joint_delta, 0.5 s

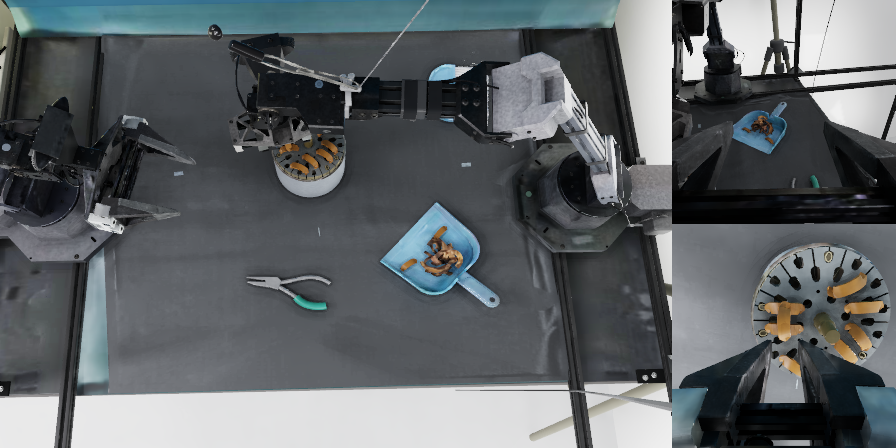R joints -4 37 -34 -9 88 74, 73 55 147, 17 -2 -99, 20 -98 5, 18. L joints -12 -55 70 2 -13 -2, -61 186 296, -21 -98 -3, -98 21 1, 67. Camera -319 -11 993, 28 -2 -96, -2 -100 1

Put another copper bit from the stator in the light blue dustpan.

R495490495496498501501
